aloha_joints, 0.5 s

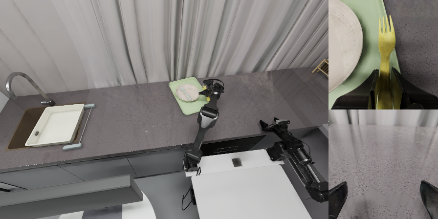R joints 4 -2 3 1 17 -1, 182 -284 53, 96 5 -26, 6 -100 2, 100. L joints -30 114 -99 21 50 -41, 468 79 64, 56 -2 -83, 0 -100 2, 15. Camera -316 506 954, 60 -7 -80, -11 -99 0
[-0.532, 1.983, -1.720, 0.366, 0.867, -0.724, 0.15, 0.078, -0.027, 0.048, 0.011, 0.301, -0.012, 1.00]

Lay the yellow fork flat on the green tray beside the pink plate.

[-0.525, 2.063, -1.713, 0.365, 0.872, -0.736, 0.00, 0.078, -0.027, 0.048, 0.011, 0.301, -0.012, 1.00]
